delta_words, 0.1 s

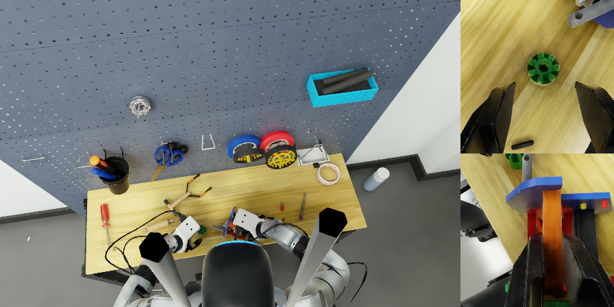R 40 1058 240, -60 77 21, 36 3 93, 13. L -106 1090 230, 48 77 43, 68 -1 -74, 50. Camera 1128, 1 90 43, 100 -1 0

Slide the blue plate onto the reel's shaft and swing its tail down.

R right 0 open 13 L right 3 down 5 away 3 tipaway 0 open 1
